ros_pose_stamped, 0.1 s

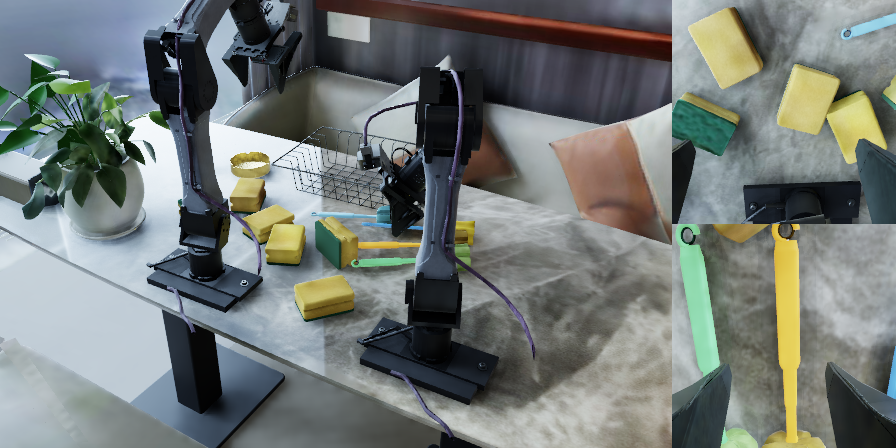R 242 -51 80, -29 53 -79, 88 47 -1, 50. L 274 266 306, 45 -3 -89, -3 -100 2, 87. Camera -791 -494 757, 75 42 -52, 48 -87 0
right_pose: {position: {x: 0.2416, y: -0.0513, z: 0.0804}, orientation: {x: -0.489, y: -0.811, z: -0.161, w: 0.279}}
right_gripper: {position: 0.0504}
left_pose: {position: {x: 0.2741, y: 0.2664, z: 0.3065}, orientation: {x: 0.972, y: -0.010, z: 0.232, w: 0.014}}
left_gripper: {position: 0.0870}

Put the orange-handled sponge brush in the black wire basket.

right_pose: {position: {x: 0.2394, y: -0.0432, z: 0.0808}, orientation: {x: -0.486, y: -0.806, z: -0.170, w: 0.292}}
right_gripper: {position: 0.0498}
